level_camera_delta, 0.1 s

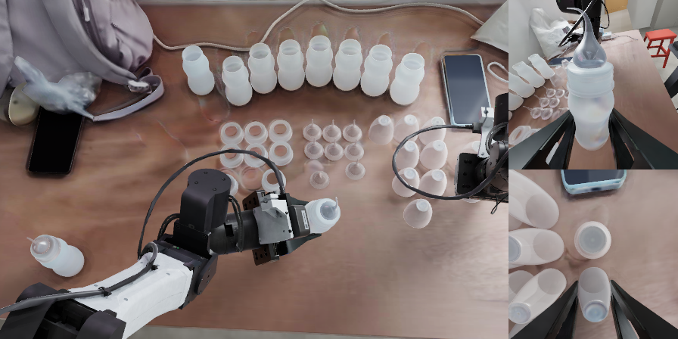R 295 813 329, 3 96 26, 99 1 -16, 43. L 12 738 250, 88 40 25, 19 20 -96, 45. Camera 839, -9 91 42, 100 10 0

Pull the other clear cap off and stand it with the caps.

R503501498499501499457 L500500500500500500455
